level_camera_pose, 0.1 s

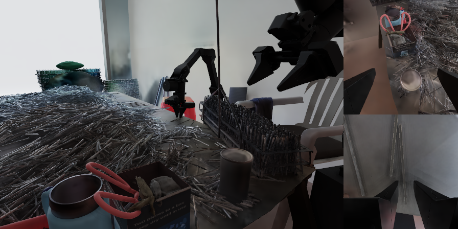R 40 316 1111, -4 100 -4, -72 0 69, 21. L 194 50 419, -72 66 -20, -27 0 96, 86. Camera 332, 0 27 96, 100 0 0
R510579528496600496428500569021 L549512355428566480473500596086

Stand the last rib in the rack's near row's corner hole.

R510580528497600496428500569020
